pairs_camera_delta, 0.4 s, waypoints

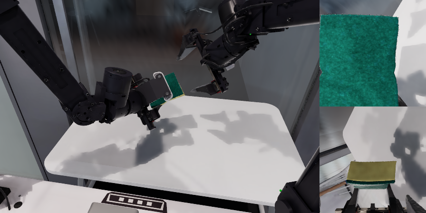R 74 -87 625, -56 33 76, 42 90 -8, 87. L -18 -30 683, 52 -18 84, 43 90 -7, 64. Camera 492, 1 -83 -56

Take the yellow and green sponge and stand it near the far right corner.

R: position x=-1 y=+2 z=-1 rotation rx=-0.4 ry=-0.3 rz=+0.3 | L: position x=+2 y=-3 z=-3 rotation rx=+0.6 ry=+1.2 rz=-0.8 grip=-40
